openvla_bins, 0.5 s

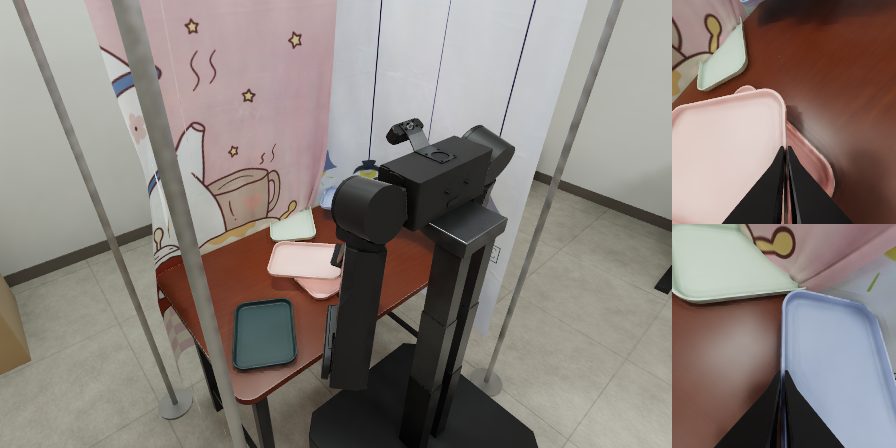R 47 -59 1553, -60 40 69, 19 -77 61, 4. L 24 118 1300, -19 18 97, 94 31 13, 4. Camera 892, 0 -83 -56

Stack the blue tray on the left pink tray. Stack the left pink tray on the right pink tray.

127 151 86 130 110 115 0 146 140 129 128 140 136 0
